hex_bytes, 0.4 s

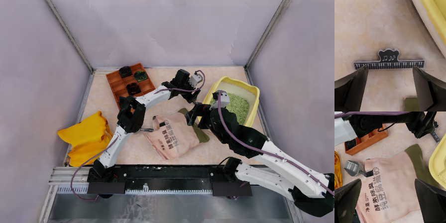R 104 607 329, -35 40 84, 89 43 16, 89. L 126 809 582, 69 62 38, 50 -1 -87, 72. Camera 874, -3 87 50, 100 4 0

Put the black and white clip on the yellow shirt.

80080080080080080000072B7E89A68248607F4420
